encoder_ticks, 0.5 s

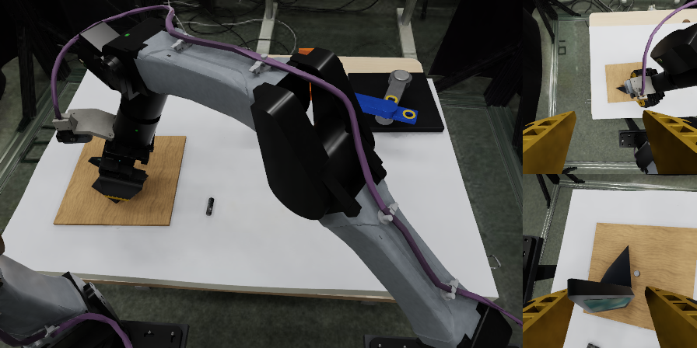R joints 56 143 133 -62 -25 -40, 252 262 76, -20 46 -86, 97 19 -13, 83. L joints 44 80 101 -91 19 42, 224 371 303, 46 -1 -89, -3 -100 -1, 80. Camera -85 -3 556, 58 6 -81, 6 -100 -3
2681,3674,3557,1337,1758,1597,83,2549,2953,3192,1017,2265,2529,80

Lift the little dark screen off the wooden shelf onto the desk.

2681,3686,3572,1328,1758,1597,34,2549,2953,3192,1017,2265,2529,80
